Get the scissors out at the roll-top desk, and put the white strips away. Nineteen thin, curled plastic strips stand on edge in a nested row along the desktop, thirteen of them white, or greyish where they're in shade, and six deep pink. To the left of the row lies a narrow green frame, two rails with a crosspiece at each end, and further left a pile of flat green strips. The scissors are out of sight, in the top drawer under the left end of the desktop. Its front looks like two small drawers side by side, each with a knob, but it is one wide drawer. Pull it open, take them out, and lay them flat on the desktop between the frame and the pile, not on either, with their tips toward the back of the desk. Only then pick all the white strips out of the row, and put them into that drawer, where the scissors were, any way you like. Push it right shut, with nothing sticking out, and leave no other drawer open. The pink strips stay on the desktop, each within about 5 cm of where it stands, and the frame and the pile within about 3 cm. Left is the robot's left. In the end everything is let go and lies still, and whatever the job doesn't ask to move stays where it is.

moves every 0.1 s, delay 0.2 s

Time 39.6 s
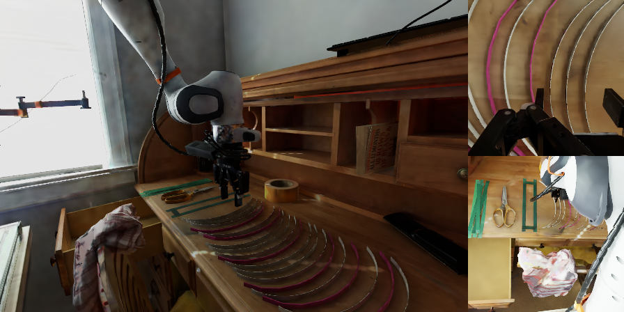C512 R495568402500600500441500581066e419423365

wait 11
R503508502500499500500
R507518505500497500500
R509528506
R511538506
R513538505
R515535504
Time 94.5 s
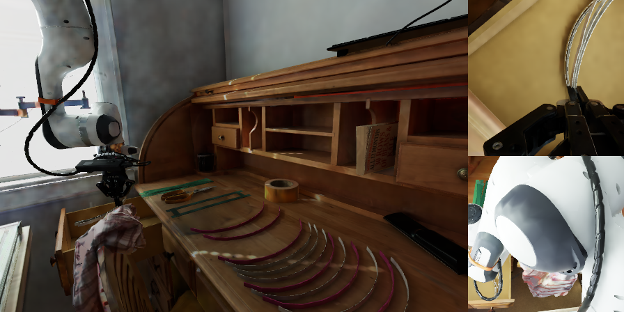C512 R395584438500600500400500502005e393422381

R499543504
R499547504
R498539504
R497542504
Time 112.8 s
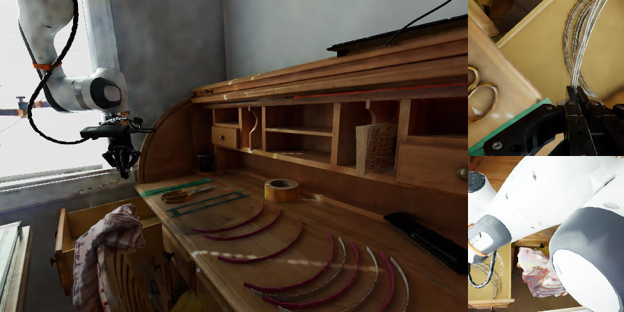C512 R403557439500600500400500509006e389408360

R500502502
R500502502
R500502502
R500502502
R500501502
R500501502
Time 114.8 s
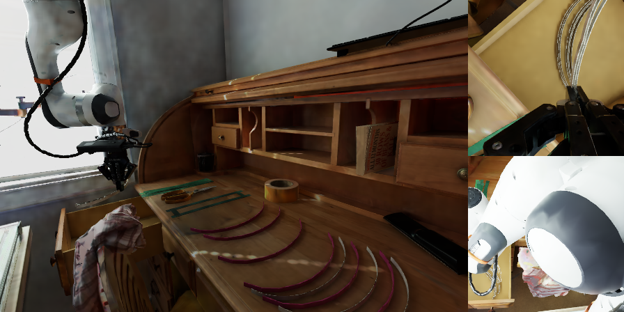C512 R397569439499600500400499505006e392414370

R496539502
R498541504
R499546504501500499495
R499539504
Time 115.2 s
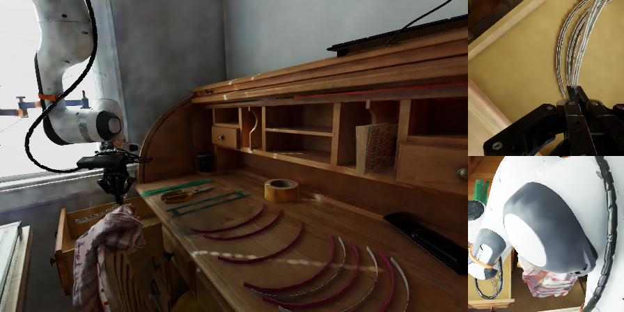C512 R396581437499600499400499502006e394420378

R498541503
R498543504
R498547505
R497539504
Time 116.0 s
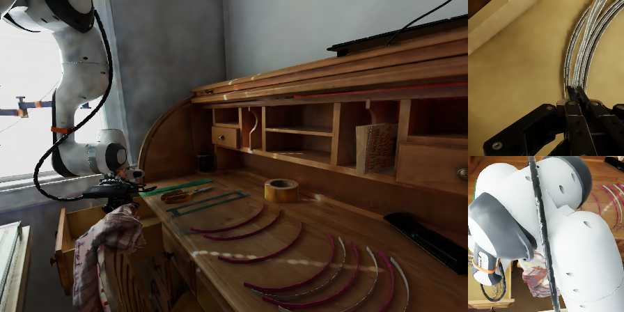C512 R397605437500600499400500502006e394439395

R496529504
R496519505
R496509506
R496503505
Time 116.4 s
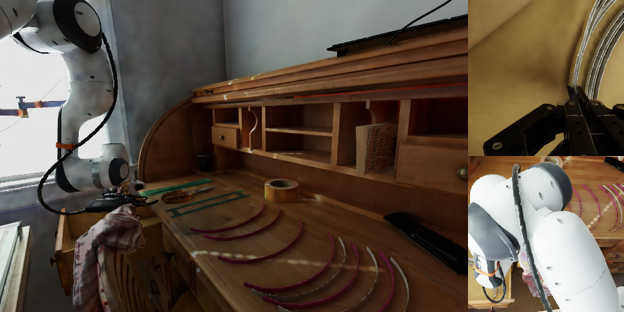C512 R397616437500600499400500501006e394448400

R496500504
R496499503
R496499502501502500514
R496499502501502501511
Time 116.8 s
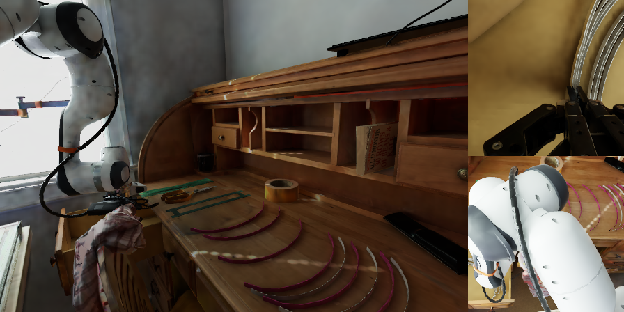C512 R397618438500600499400500501006e394451402

R496498501501501501511
R497498500
R498477500500502500500
R499456499500503500500
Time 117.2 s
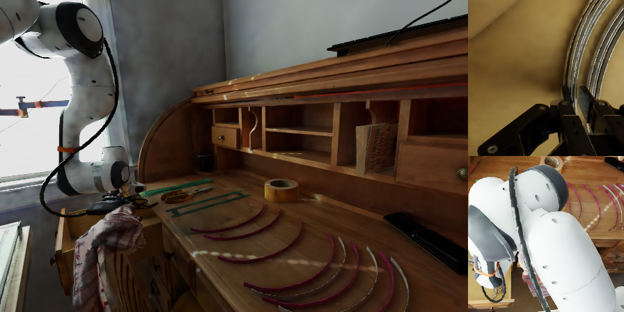C512 R396617438500600500400500502017e394450401

R499435499500505500500
R498419494499505501500
R498410489497506501500
R499429484497504501500
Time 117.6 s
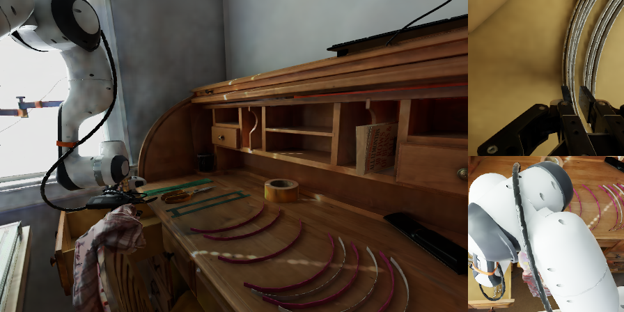C512 R396610442501600503400501505017e394445399

R500430481497505501500
R502431480496505501500
R504426482496506501500
R518424489496505501500
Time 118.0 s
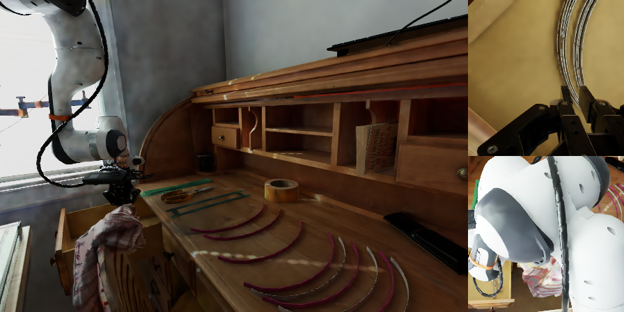C512 R397591443501600503400501510017e394429387

R531426492497504501500
R527446490497502501500
R517467486
R503485484497499501500
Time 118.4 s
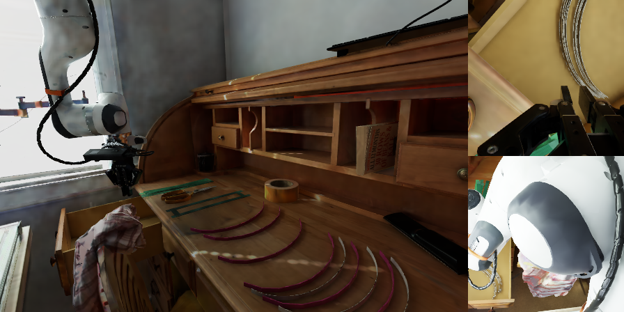C512 R402572445501600503401500517017e394418375

R495495483497498502500
R493497484497498502500
R497495488497498502500
R501493493
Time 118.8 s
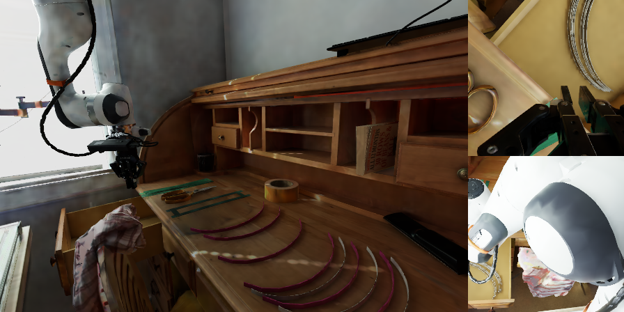C512 R405568444501600502402501517017e394414370

R503493497
R502496499
hold
hold
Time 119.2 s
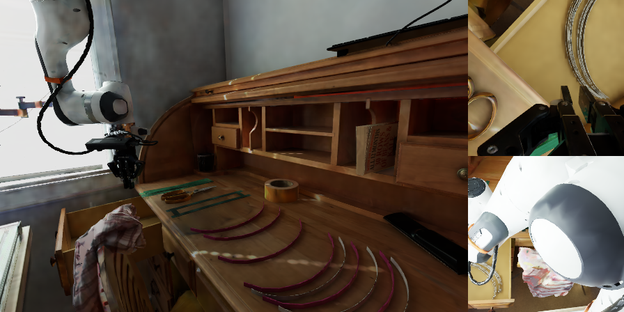C512 R405566441500600500401500516017e394413368

R499502501
R500502502
R500502502
R500502502
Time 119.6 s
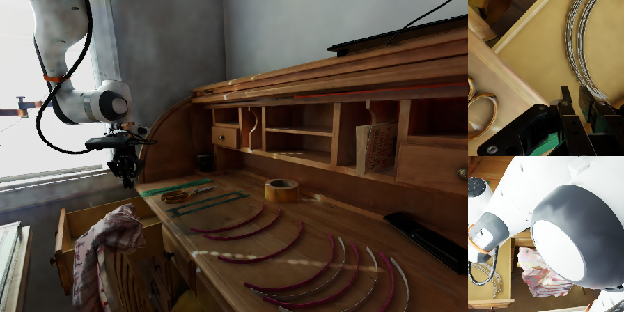C512 R404566441500600499401500516017e393413368

R500502502
R500502502
R500502502
R500502502
R500502502
R500502502
R500502502
R500502502
R500501502
R500501503
R501500503
R500500502
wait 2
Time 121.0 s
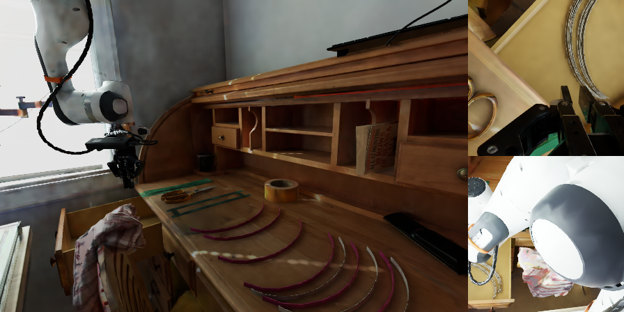C512 R404566441499600499401500516017e394413368

R508500501501502500500e502501500
R532500502501505500500e510503500
R568501501501510500500e523507500
R611502494500514500500e539513498
R651504478499519500500e555519494
R619505478499514501500e545516495
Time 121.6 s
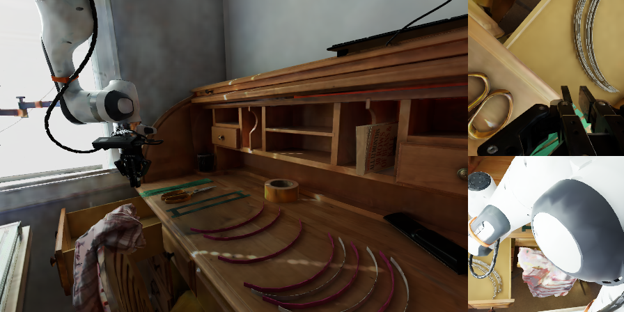C512 R418565442500600501403500524017e399414367

R634507461499516501500e552520489
R647507437499519502500e557524482
R612505449499514502500e544519485
R632504420499517502500e551523474
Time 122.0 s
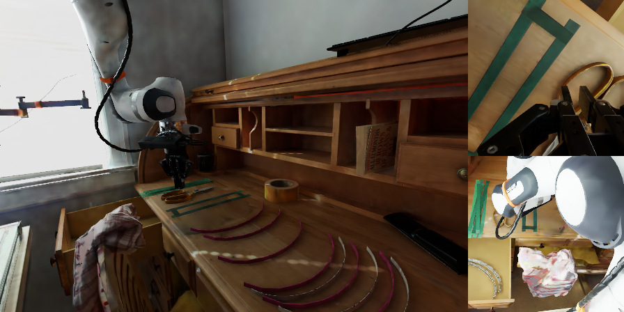C512 R456566433501600501409500541017e411418365

R586504444499511502500e535517482
R604504413499514502500e541522471
R616503380500517502500e545525459
R591502401500513501500e536521466
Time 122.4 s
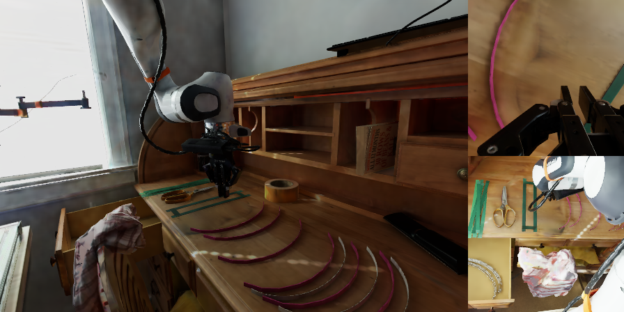C512 R492567411501600500417500556017e424424357

R592503376500515501500e537524456
R579503368500515501500e534525453
R555502405500511502500e524520466
R548501401501510501500e521520464
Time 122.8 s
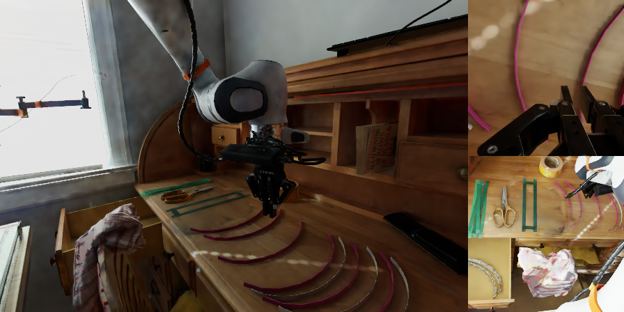C512 R525567371501600500430501571017e435430345

R536501414501508501500e517518468
R527500432501506501500e513514475
R517500458500503501500e508510484
R509500482
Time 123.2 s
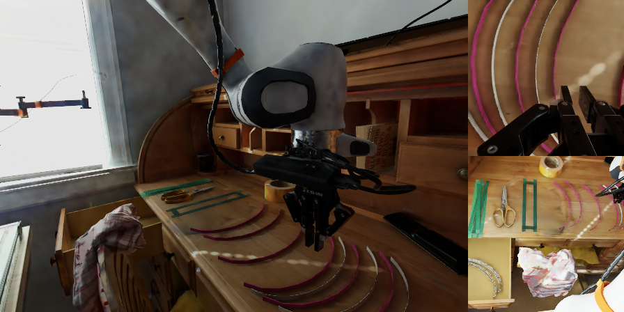C512 R538568342501600500438501579017e441434335

R504499499
R501499504
R500498502
R500498500
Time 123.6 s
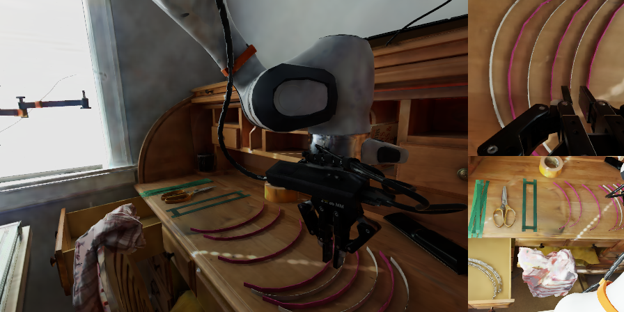C512 R540568337501600500439501580017e442436332

R500499498
R500499498
R500500498
R500500498
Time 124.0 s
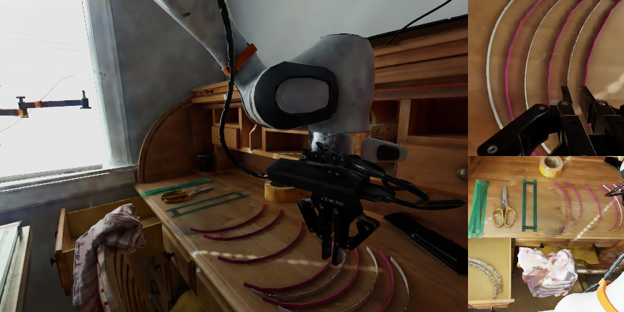C512 R540568338500600500439500579017e442436332

R500500498
R500500498
R500500498
R500500498
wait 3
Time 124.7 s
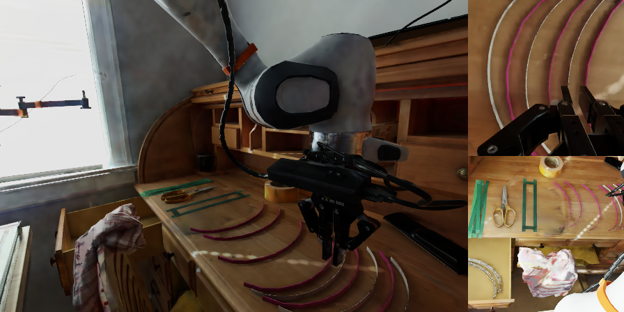C512 R540568338500600500439500579017e442436332

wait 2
R497508499500503500500
R494517498500506500500
R494525497500506500500
R495530497500506500500
R499527498500505498500
R502522499500504498500
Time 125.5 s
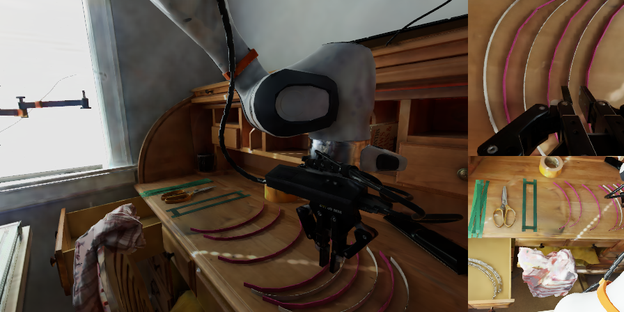C512 R538572337498600500440499580017e443437332

R504514500500503497500
R505508500500503497500
R506504500500503497500
R506502500500503497500
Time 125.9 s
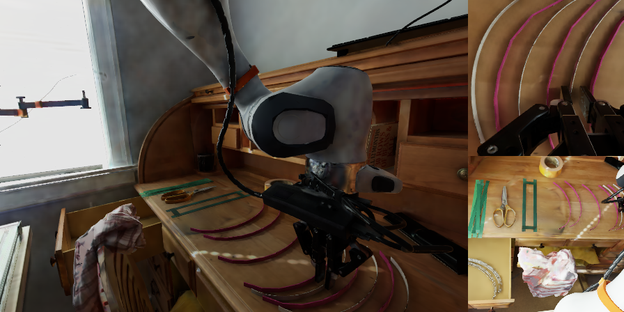C512 R537578336497600500441499581017e445441332

R506502500500503497500
R505502500500503497500
R505502500500503497500
R505502500500503497500
R505502500500503497494
R504502501500502498494
R502502501500502499485
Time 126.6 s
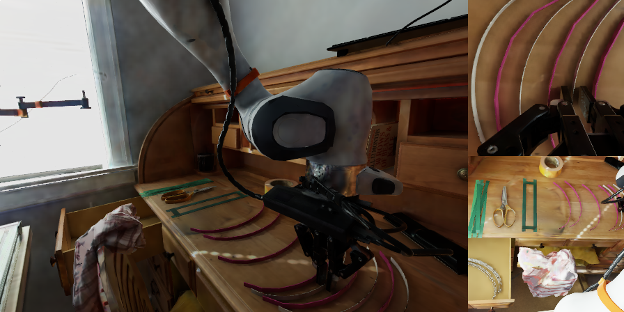C512 R538579336498600500442499581016e446441332

R501501501500501499490
R501500501500501500492
hold
R500500502
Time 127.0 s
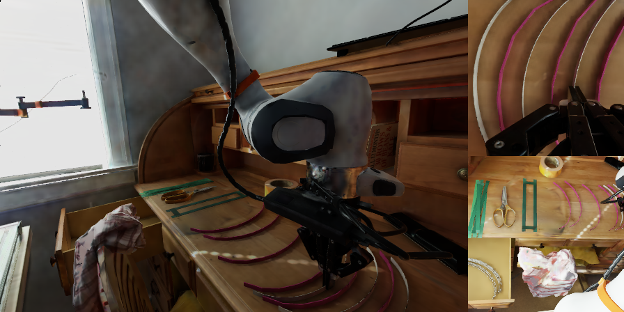C512 R539579336500600500444500583001e446442332

hold
R500490502
R500480501
R499464500
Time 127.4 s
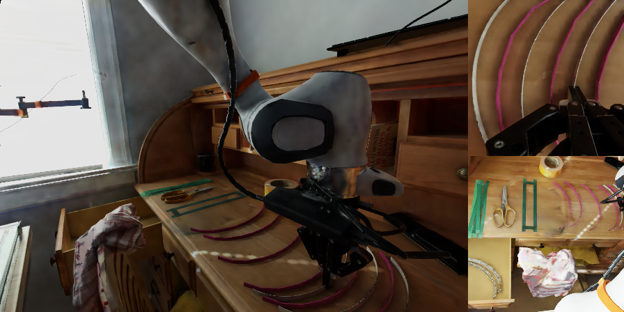C512 R539579337500600500444500583001e446442332

R497449499
R489439504
R481435509
R470441518
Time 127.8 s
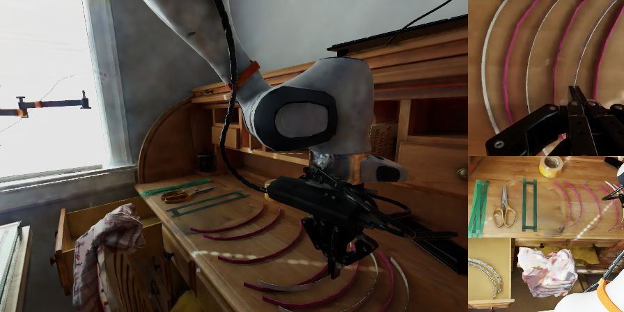C512 R541573337502600500444501583001e444439333

R460449525
R462466520500499503499
R467479511500499503499
R474489502500500503499
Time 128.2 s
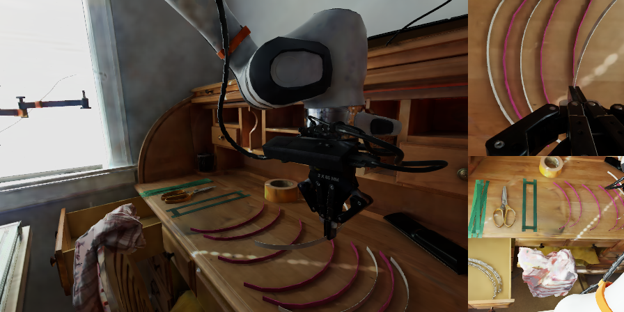C512 R540558343503600500444501583001e438430334

R479494496
R483495495
R485494496
R488493497
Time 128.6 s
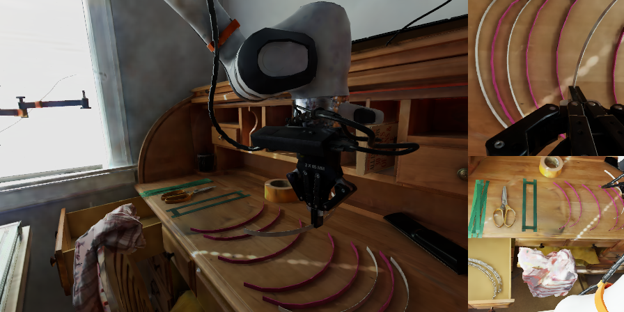C512 R536555345502600500443501583001e435427335

R491493498
R494495499
R497498500
hold
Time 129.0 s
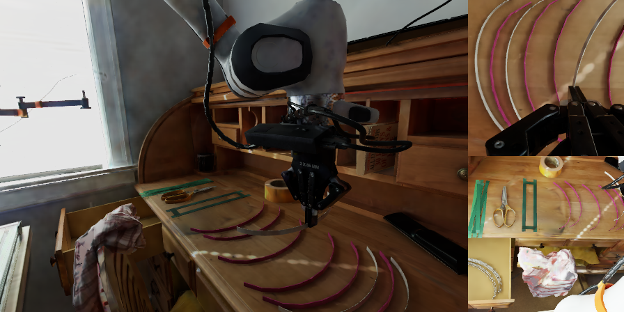C512 R533554344500600500444500583001e433425335

R501502501
R502502501
R503502501
R503502500
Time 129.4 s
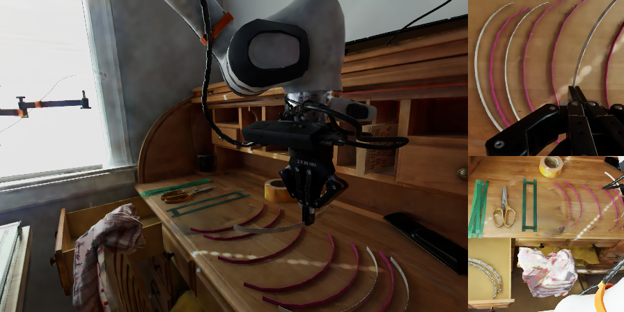C512 R531553344500600500444500583001e432424334

R503502500
R503502500
R503502500
R503502499
R503502499
R503502499
R503502500
R503501500
R503501500
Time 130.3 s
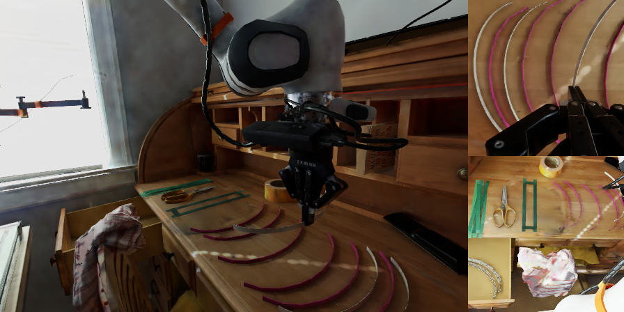C512 R531553344500600500444500583001e432424334

R503500500
hold
hold
hold
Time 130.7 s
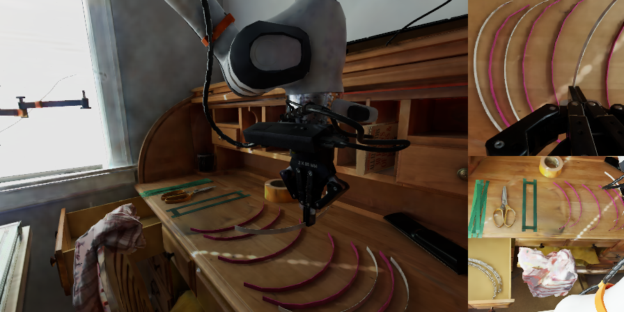C512 R532554344500600500444500583001e433424334

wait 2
R496500509500498500499e498499503
R487501535500495500499e495496511
R471502573500490500499e488492522
R448504614500485501499e479486535
R452502595500489500499e480486531
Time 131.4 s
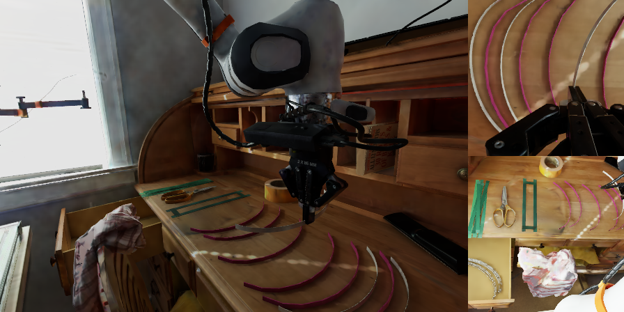C512 R532554349500600501441499581001e432424336

R430500612500486499499e469481536
R404497621500482498499e458475537
R419495588500486497499e462477526
R391494599500482497499e452473528
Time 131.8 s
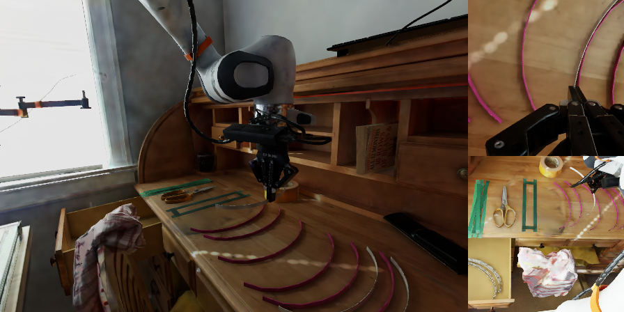C512 R517557383497600502428497569001e429423346

R365494598500478497499e443471527
R391494568500484497499e453476517
R367495567500481497499e445474516
R354495555500479496499e441474511
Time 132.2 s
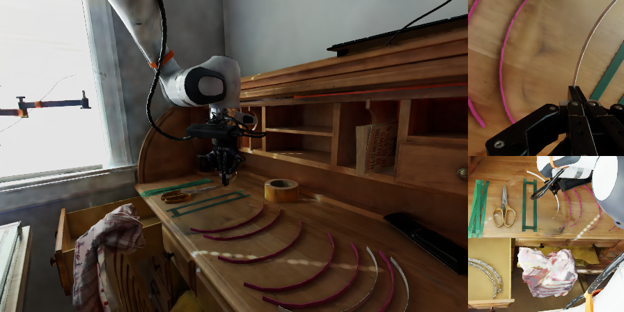C512 R486558418496600501415496552001e419419356

R389495532500484496499e452478504
R376495524501483496499e448478501
R378495511501482496499e449478495
R377496502501482496499e449479492
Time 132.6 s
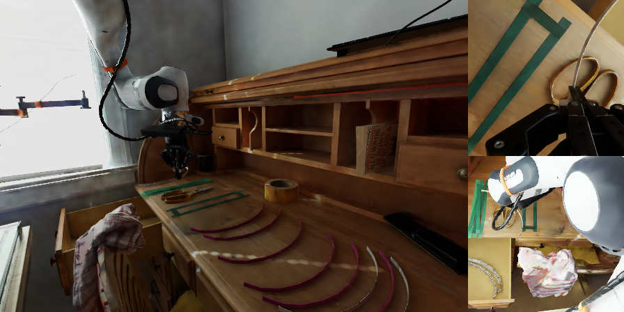C512 R446558438496600499405496531001e406415363

R390496494501484496499e454481489
R423494488502489497499e464484486
R462493485502495497499e477487485
R490493486503500497499
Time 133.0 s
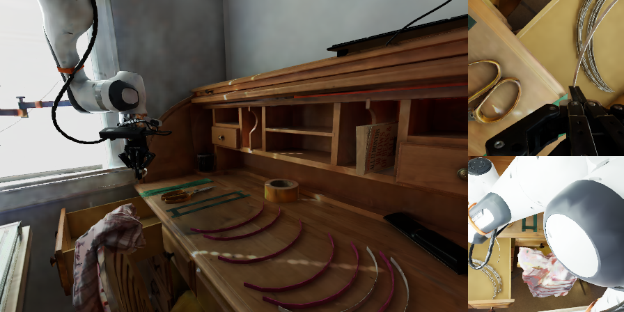C512 R410559443497600498401498511001e395411364

R503495488503502497499
R504496489502503498499
R504497490502503498499
R503496490502503498499
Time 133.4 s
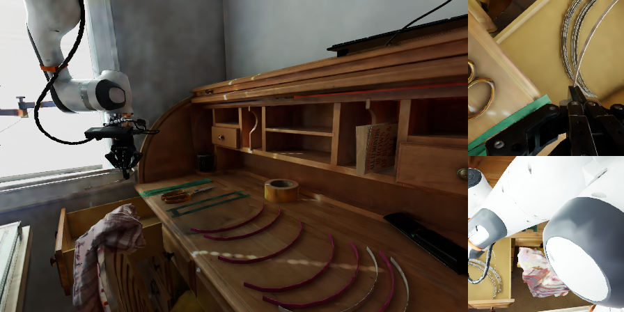C512 R403558442498600498400498507001e391410363

R502496491502502498499
R500496493
R500497496
R499498499
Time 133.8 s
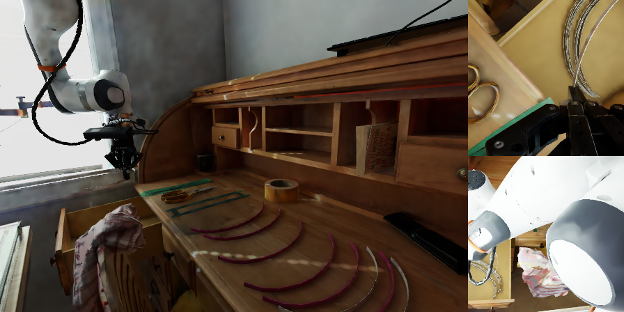C512 R404558439500600500400500509001e390409361

hold
R499501502
R499502503
R499502502
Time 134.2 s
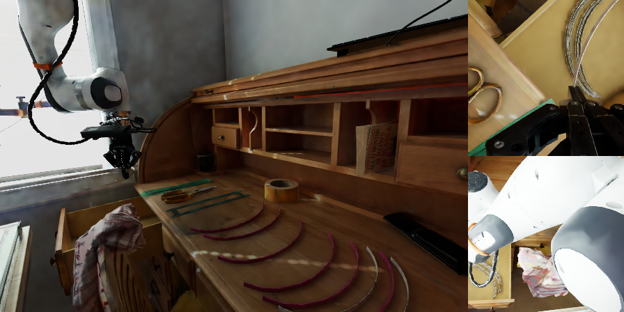C512 R404557439500600500400500509001e389408360

R499502502
R499502502
R500502502
R500502502
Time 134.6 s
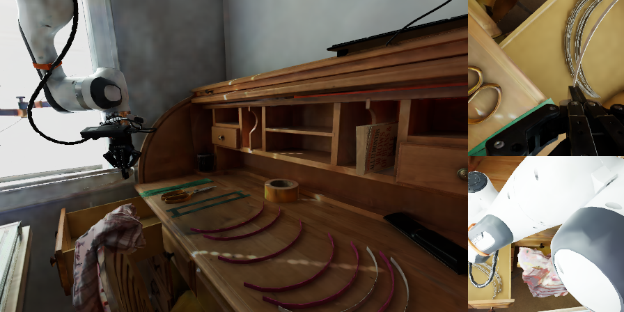C512 R404557439501600500400500509001e389408360

R500502502
R500502502
R500502502
R500502502
R500502503
R500501503
R501501502
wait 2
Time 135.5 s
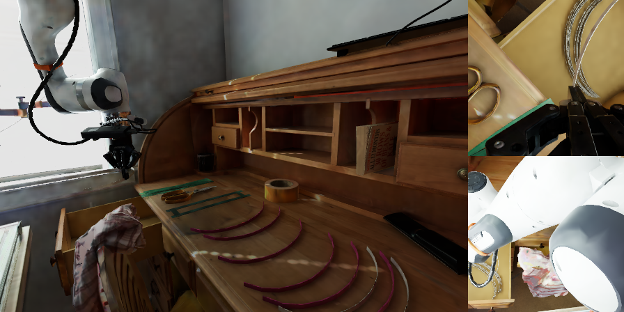C512 R404557439500600500400500509001e389408360

hold
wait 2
R493512498
R487526497500498500499
R481539495500497501499
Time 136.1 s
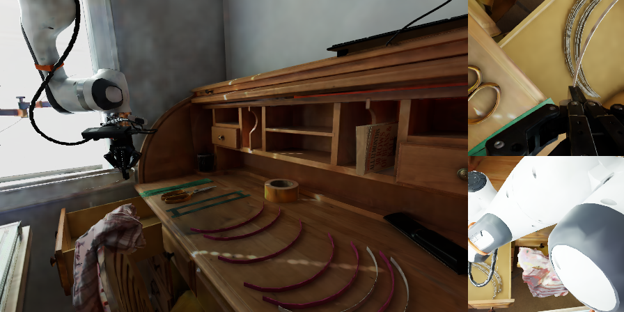C512 R404558439500600500400500509001e390409361

R482536494
R486540494499497501499
R491542495
R493546497500497500499
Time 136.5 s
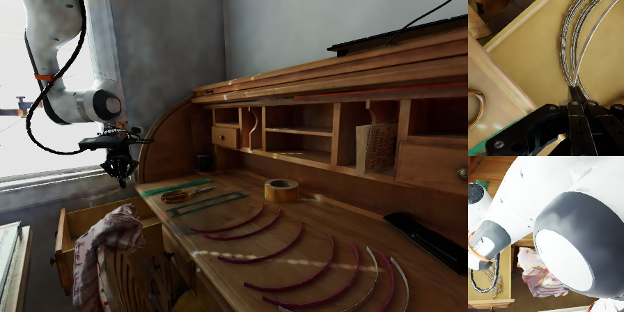C512 R400566439500600500400500506001e392412367

R494537500
R496540502
R499542504
R500546504
